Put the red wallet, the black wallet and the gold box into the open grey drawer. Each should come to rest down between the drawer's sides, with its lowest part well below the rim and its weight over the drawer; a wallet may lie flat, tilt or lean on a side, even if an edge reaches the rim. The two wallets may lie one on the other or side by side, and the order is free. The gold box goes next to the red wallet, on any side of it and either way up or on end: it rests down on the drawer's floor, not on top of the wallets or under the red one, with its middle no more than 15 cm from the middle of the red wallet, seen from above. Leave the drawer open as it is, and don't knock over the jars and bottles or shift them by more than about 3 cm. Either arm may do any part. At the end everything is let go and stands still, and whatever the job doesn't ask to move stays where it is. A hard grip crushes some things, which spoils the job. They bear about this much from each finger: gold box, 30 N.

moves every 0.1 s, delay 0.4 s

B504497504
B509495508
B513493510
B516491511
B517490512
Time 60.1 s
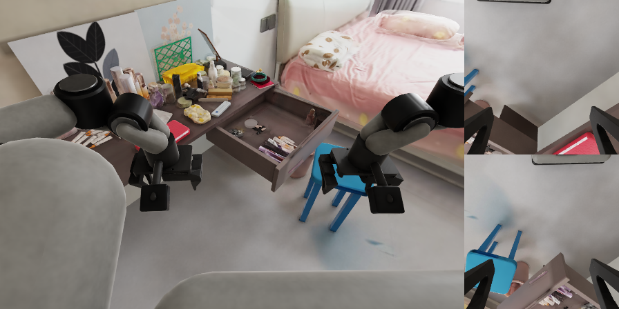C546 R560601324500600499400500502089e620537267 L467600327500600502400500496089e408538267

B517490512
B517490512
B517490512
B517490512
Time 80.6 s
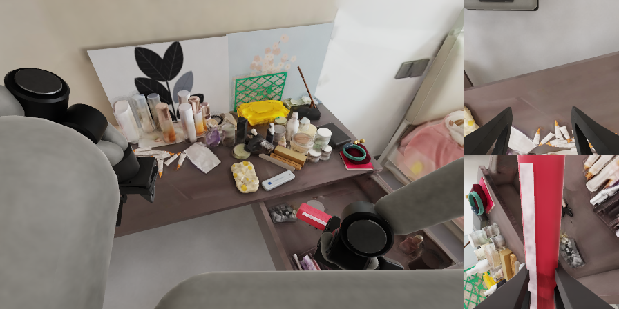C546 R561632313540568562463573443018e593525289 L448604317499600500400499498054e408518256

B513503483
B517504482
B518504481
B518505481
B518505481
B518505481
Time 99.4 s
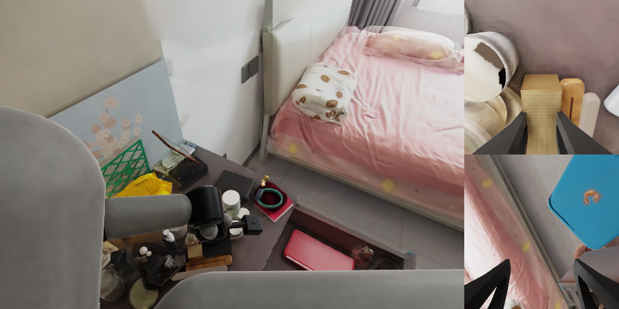C546 R630640279559577525429564470059e615516245 L491654313507600502518500402023e425565281

hold
L500490500
L500482500
L501463501
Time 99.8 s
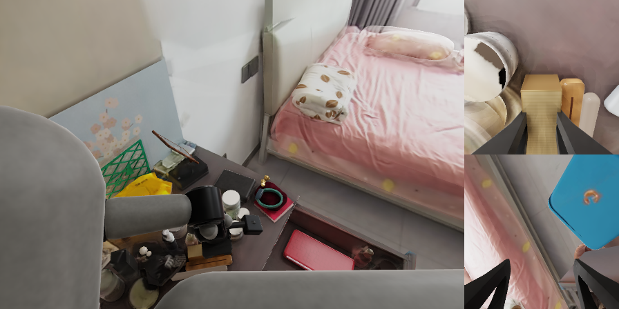C546 R630640279559577525429564470059e615516245 L491654313507600502518500402024e425564282

L498451502
L519457499500506500500
L540472492500512500500
L559489484499518499500
L564499484500519499500e549505539
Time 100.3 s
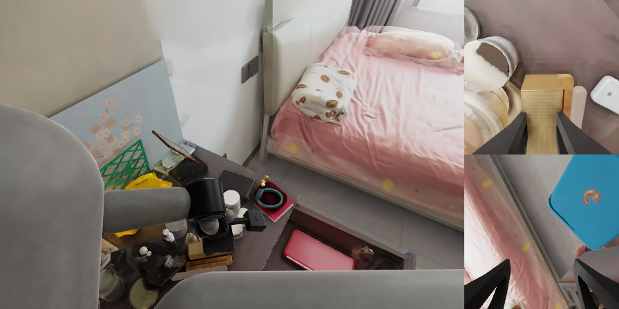C546 R630640279559577525429564470059e615516245 L492643313508600502517500401024e426561284

L563503487501519500500e555503537
L565501490502519500500
L566501488501520499500
L564502485500520499500
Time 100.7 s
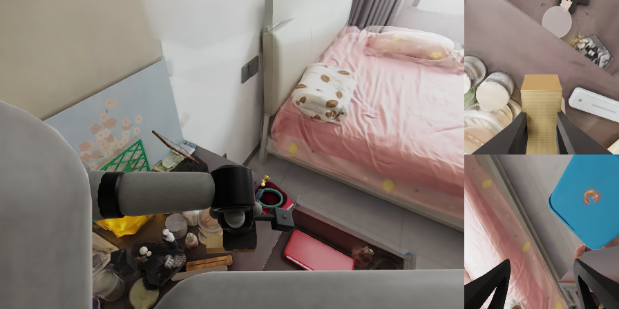C546 R630640279559577525429564470059e615516245 L513638307507600498495498400024e439560294

L564503485500519499500
L564505485500519500500
L556519486500518500500
L549532489501516499500
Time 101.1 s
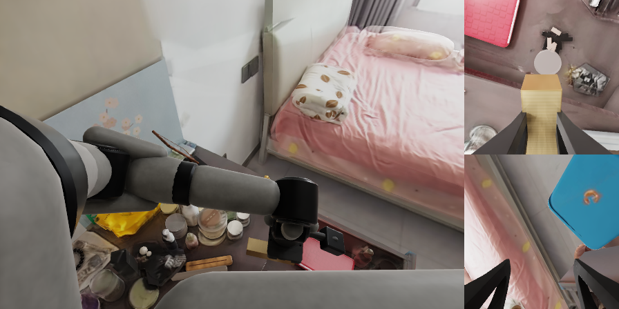C546 R630640279559577525429564470059e615516245 L534640304507600497473499404024e458561304

L526548494500509500500
L508557496499504500500
L497559497
L496556498
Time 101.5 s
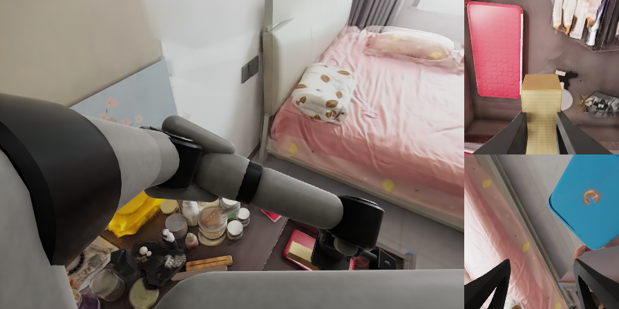C546 R630640279559577525429564470059e615516245 L558650300507600497449501414024e480563306

L501543498
L505533496
L505521497
L503514497
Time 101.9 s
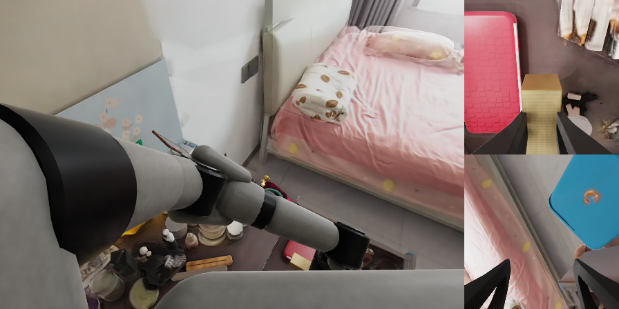C546 R630640279559577525429564470059e615516245 L556671301505600496448499415024e486571302

L503506499
L502502500
L502499499
hold
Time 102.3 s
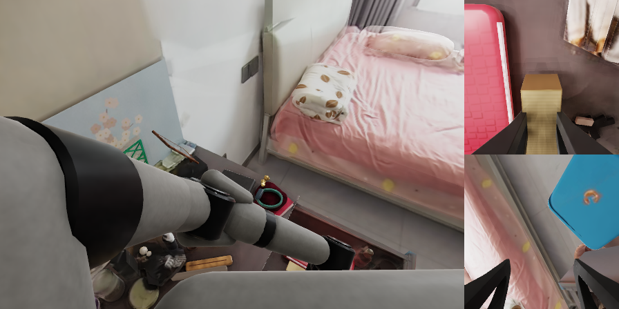C546 R630640279559577525429564470059e615516245 L557681300506600495448499414024e488578298

hold
hold
hold
hold
hold
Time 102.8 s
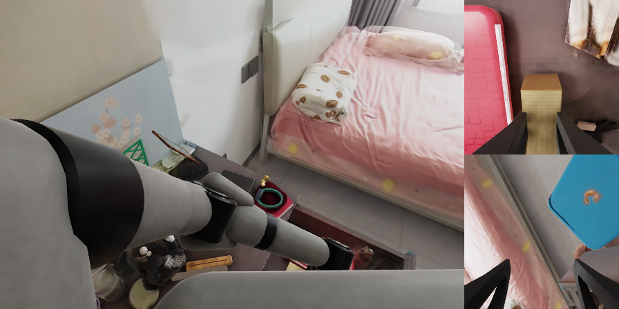C546 R630640279559577525429564470059e615516245 L557682300506600495448499415024e488578298

L500501500
L500503500
L500505500
L499504501
L500503501
L500503501
L500504500
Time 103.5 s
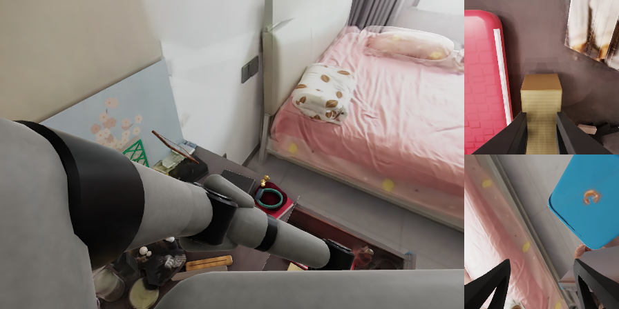C546 R630640279559577525429564470059e615516245 L557683300506600496448500415024e489579297

L499503500
L500504500
L500504501
L500505500
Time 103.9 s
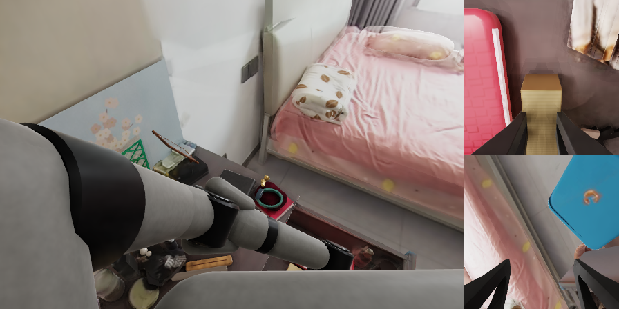C546 R630640279559577525429564470059e615516245 L557684300506600496448500415024e489580296

L500500500
L500500500
L499499500
hold
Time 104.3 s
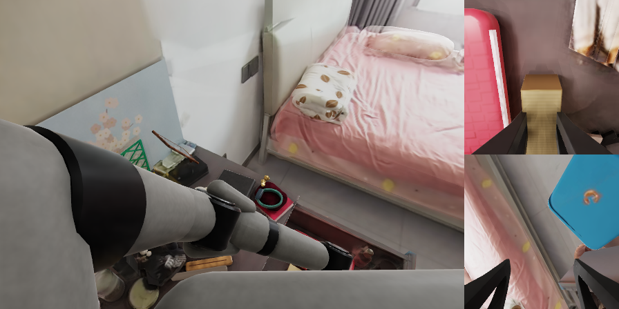C546 R630640279559577525429564470059e615516245 L558686300506600496448500415023e490580296

L499499500500500500517
L498499500500500500516
L498500500500500500512
hold
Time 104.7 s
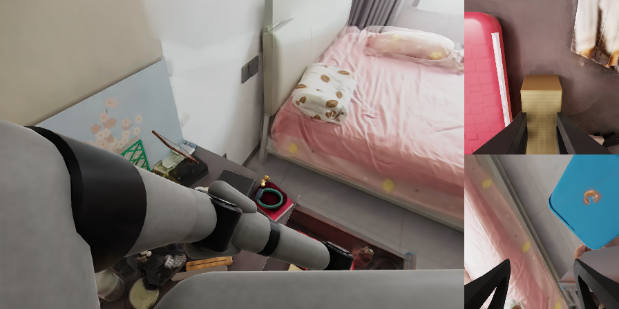C546 R630640279559577525429564470059e615516245 L558686300507600496447500415024e490581296

hold
hold
hold
hold
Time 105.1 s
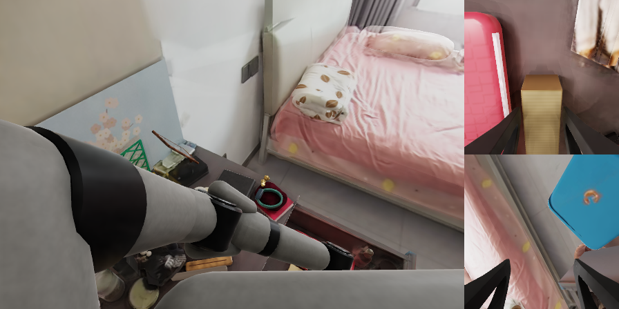C546 R630640279559577525429564470059e615516245 L558685300507600496447500415039e490580296

L500492500
L500485500
L499473502
L496467505
L497457506
L497452506
L497455506
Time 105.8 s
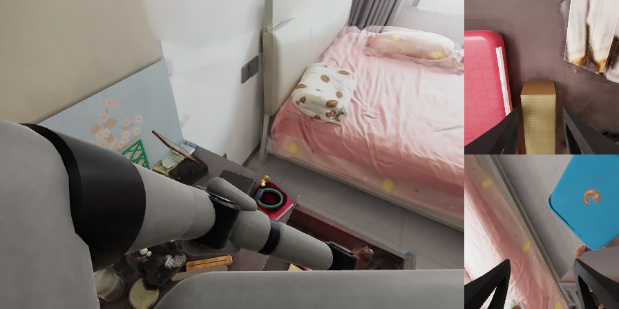C546 R630640279559577525429564470059e615516245 L560678298508600495446501416039e488577299

L495462505
L495474504
L496482503
L496491502
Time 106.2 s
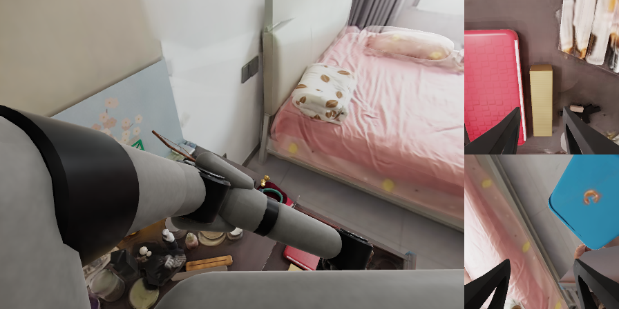C546 R630640279559577525429564470059e615516245 L560663299509599497446502416039e485570303

L497496502
L497498502
L498498502
L498498502
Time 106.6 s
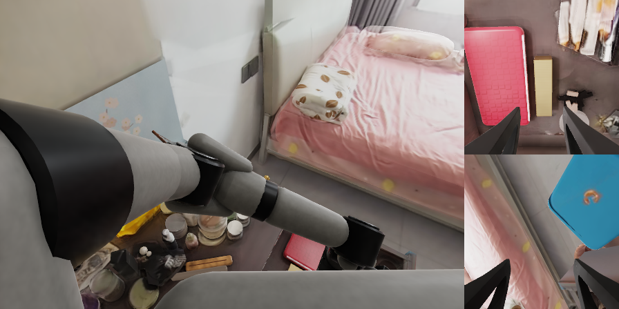C546 R630640279559577525429564470059e615516245 L560655299509600497446502416039e484565305

L498498502
L498499502
L498499501
hold
hold
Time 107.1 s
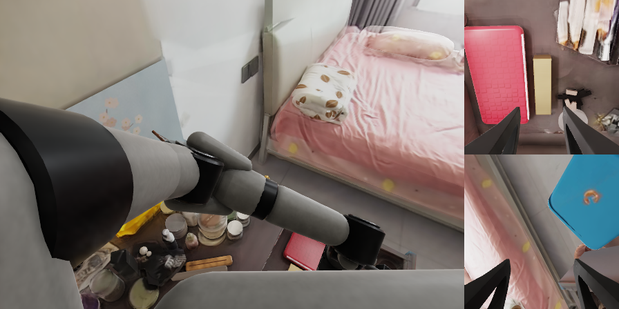C546 R630640279559577525429564470059e615516245 L559655299508600496446501416039e484565306

hold
hold
L500486500500500500540
L500473500500500500540
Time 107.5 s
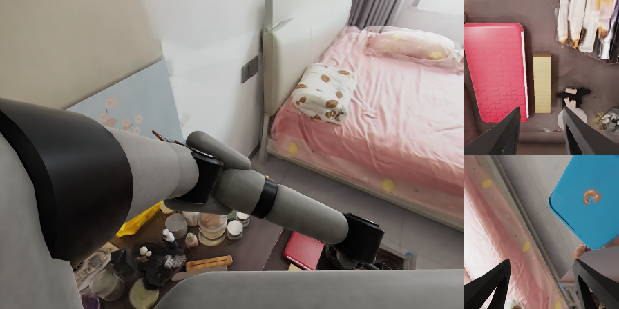C546 R630640279559577525429564470059e615516245 L559655300508600496447501415039e483564306

L499455505500500500537
L493446509500500501518
L480452524501499501508
L470464535501498502500
L458484545501497504500
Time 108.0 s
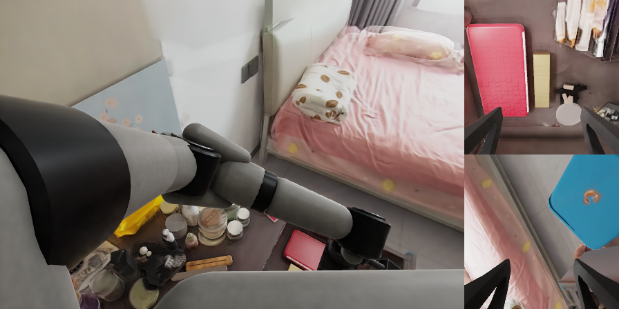C546 R630640279559577525429564470059e615516245 L559645299508600495447500415082e481559308

L458494548501497503500
L458500546500498502500
L458500549501497502500
L457500552502496503500
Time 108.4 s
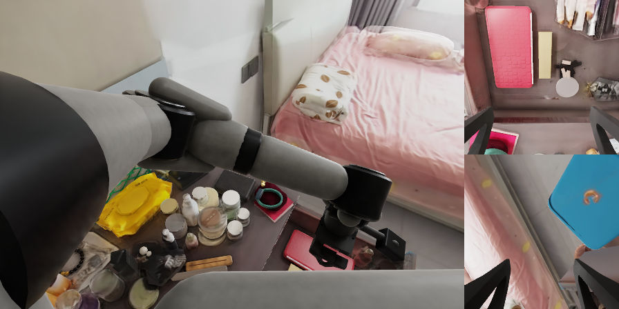C546 R630640279559577525429564470059e615516245 L549630311505600495449499414088e472545310

L457500551501496503500
L458500550501497503500
L457500550501497503500e481497495
L458500549501497502500e484500495
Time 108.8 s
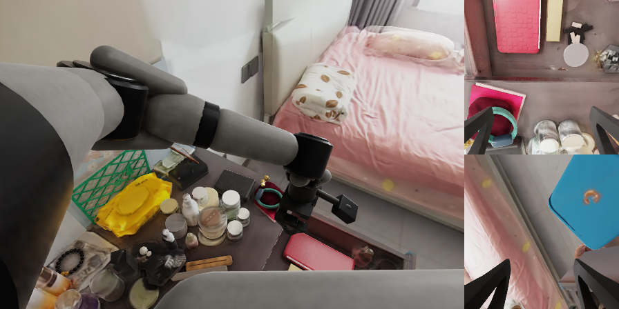C546 R630640279559577525429564470059e615516245 L531631330503600494453496412088e460537308

L458501547500497502500
L456506543499497503500
L459505544500497503500
L468518535
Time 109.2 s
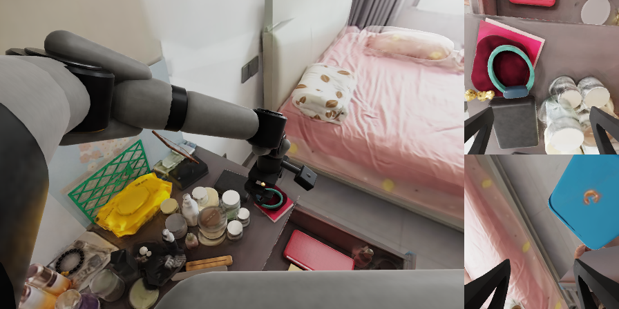C546 R630640279559577525429564470059e615516245 L517629348501600496456496410088e455534306

L475532525
L489539509
L502536499
L508525497
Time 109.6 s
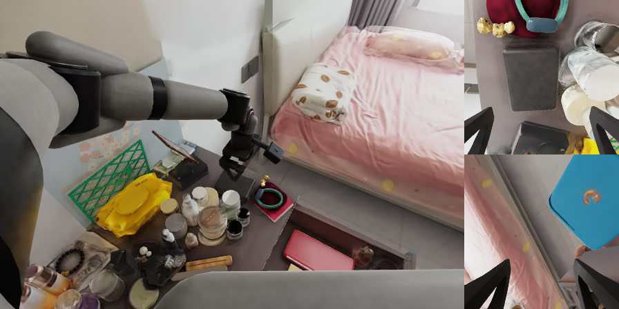C546 R630640279559577525429564470059e615516245 L498633366497600496460495408088e453537306

L506517500
L502508502
L502503502
L503502502
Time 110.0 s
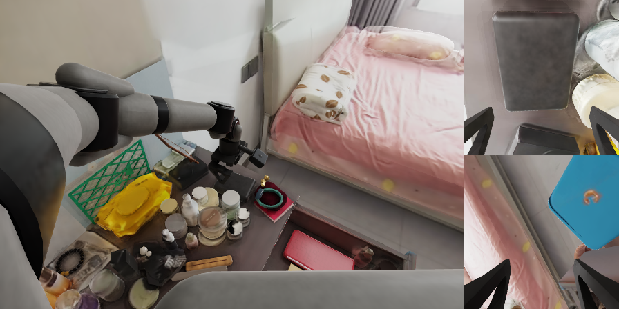C546 R630640279559577525429564470059e615516245 L496644366496600493460492409088e455543307

L503502502
L503502502
L502502501
L502501500
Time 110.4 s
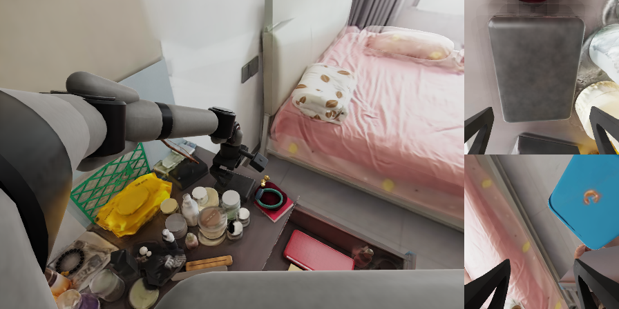C546 R630640279559577525429564470059e615516245 L496645367496600493460492409088e456545307

hold
hold
hold
hold
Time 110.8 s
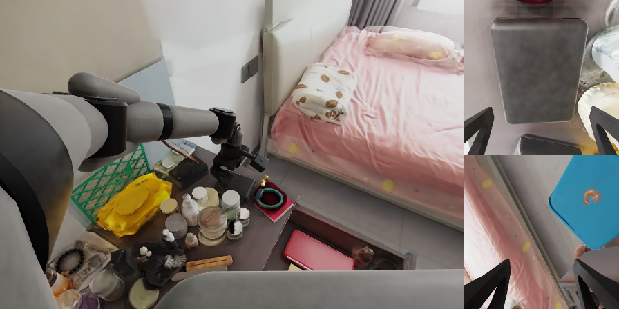C546 R630640279559577525429564470059e615516245 L497646367497600494460493409088e456546308

hold
L500501500
L501503499
L501504498
L501503498
L500503499
L500504500
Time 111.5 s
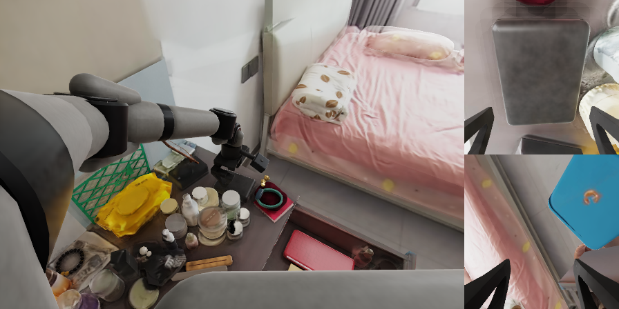C546 R630640279559577525429564470059e615516245 L497647367497600494460493409088e456546308

L500505499
L500504499
L501504499
L500502500
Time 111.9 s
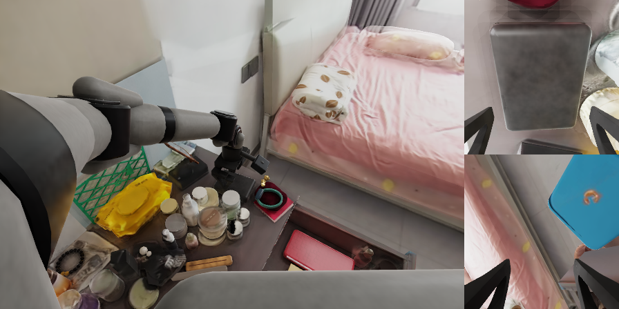C546 R630640279559577525429564470059e615516245 L497648367497600494460494409088e456547308

L501503500
L500503501
L501504500
L501503500
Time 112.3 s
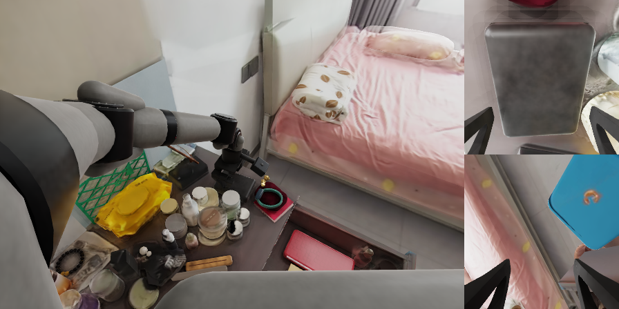C546 R630640279559577525429564470059e615516245 L497650366496600494460493409088e457548308

L501503500
L501502501
L500503501
L501503501
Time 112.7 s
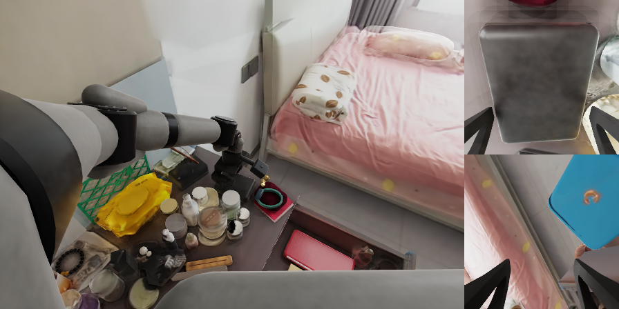C546 R630640279559577525429564470059e615516245 L497652366496600494459493409088e458549308

L501504500
L501504500
L501503500
L501502501
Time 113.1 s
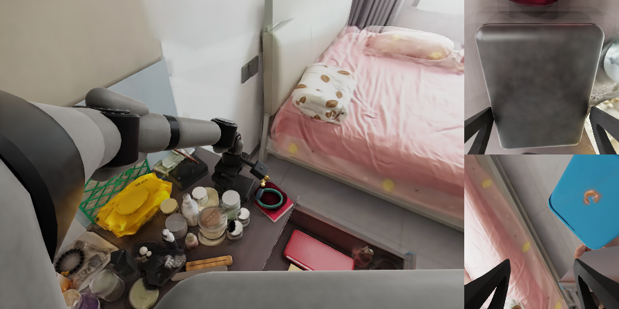C546 R630640279559577525429564470059e615516245 L497654367496600494459493409088e458551308

hold
hold
hold
hold
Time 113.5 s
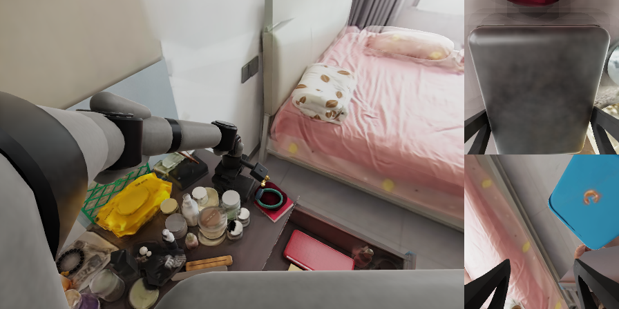C546 R630640279559577525429564470059e615516245 L497656366496600494459493409088e459552308

hold
L500499500500500500494
L500499500500500501494
L500499500500500501488
L500499499499500500488
L500499499499500500488
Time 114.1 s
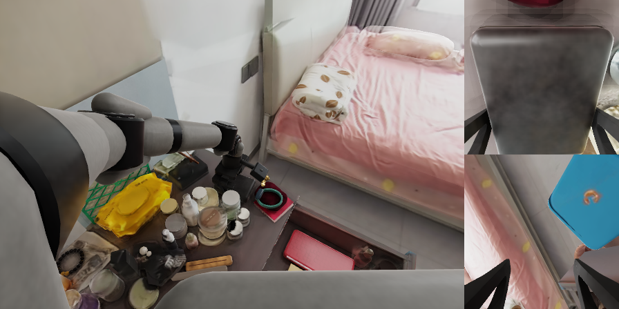C546 R630640279559577525429564470059e615516245 L497656367496600494460493409085e459552308

L499499500499500500488
L500499500500500500494
L500499500500500500494
L500499499500500500494
